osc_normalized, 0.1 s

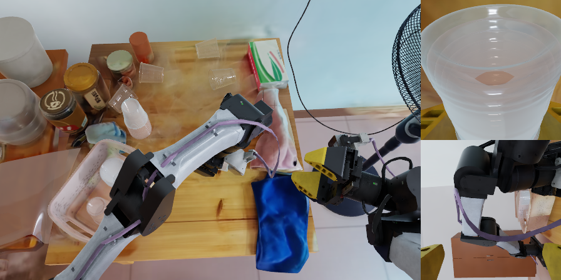R 259 -161 224, 30 95 2, -4 3 -100, 87. L 360 40 36, 11 43 -90, -96 27 1, 61. Camera 45 10 795, 43 1 -90, 3 -100 0

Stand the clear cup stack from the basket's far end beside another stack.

[0.000, 0.000, 0.000, 0.000, 0.000, 0.000, -0.87, 0.001, 0.009, 0.049, -0.001, -0.031, 0.020, -0.21]
